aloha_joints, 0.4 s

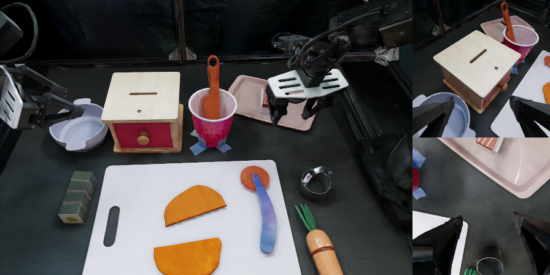R joints -24 -14 49 -9 45 60, 124 -231 80, 17 11 -98, 23 -97 -7, 63. L joints -9 -34 60 68 39 -96, 87 183 177, 49 -66 -57, -78 -62 6, 63. Camera -315 -37 537, 65 -3 -76, -4 -100 0
[-0.151, -0.601, 1.053, 1.186, 0.680, -1.671, 1.00, -0.423, -0.247, 0.849, -0.152, 0.790, 1.048, 1.00]

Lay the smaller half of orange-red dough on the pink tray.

[-0.151, -0.601, 1.053, 1.186, 0.680, -1.671, 1.00, 0.017, -0.094, 0.557, -0.215, 0.887, 0.876, 1.00]
